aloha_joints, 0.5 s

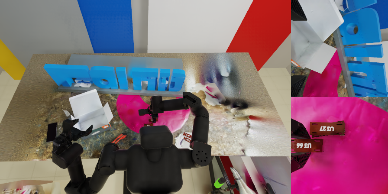R joints -97 -17 113 -101 -60 64 24, 395 -40 31, 1 0 -100, 100 10 1, 28. L joints 25 26 75 -153 8 73 -86, 272 439 305, 76 -30 -57, -39 -92 -4, 103. Camera -130 48 1326, 51 -1 -86, -1 -100 1
[0.439, 0.447, 1.313, -2.665, 0.148, 1.278, -1.495, 1.00, -1.688, -0.301, 1.981, -1.767, -1.040, 1.116, 0.427, 0.27]

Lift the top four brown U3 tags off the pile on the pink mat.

[0.439, 0.447, 1.313, -2.665, 0.148, 1.278, -1.495, 1.00, -1.610, -0.221, 1.879, -1.795, -1.137, 1.237, 0.295, 0.21]
